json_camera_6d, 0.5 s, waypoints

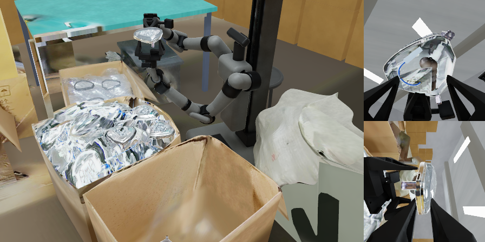R -151 -422 1644, -1 57 -82, 0 -82 -57, 24. L -148 -375 1620, 0 -82 -57, 99 7 -10, 88. Camera 1514, 0 -83 -56
{"right": {"position": [-0.151, -0.422, 1.644], "rotation": [1.000, 0.003, -0.007, -0.002, -0.824, -0.567], "gripper": 0.024}, "left": {"position": [-0.148, -0.375, 1.620], "rotation": [-0.116, 0.563, -0.819, 0.993, 0.066, -0.095], "gripper": 0.088}}

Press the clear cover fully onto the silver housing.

{"right": {"position": [-0.151, -0.445, 1.628], "rotation": [1.000, 0.002, -0.002, 0.001, -0.823, -0.569], "gripper": 0.000}, "left": {"position": [-0.148, -0.368, 1.625], "rotation": [-0.116, 0.563, -0.818, 0.993, 0.066, -0.095], "gripper": 0.090}}
